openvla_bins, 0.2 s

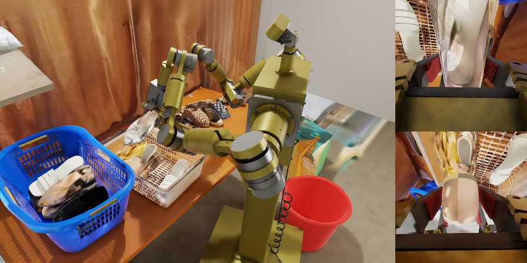R -187 -70 1314, -52 85 9, 83 52 -21, 57. L -207 -50 1287, -32 66 68, -80 -57 18, 62. Camera 966, 0 -83 -56

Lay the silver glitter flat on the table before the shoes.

128 128 127 128 128 128 50 128 128 128 128 128 128 66
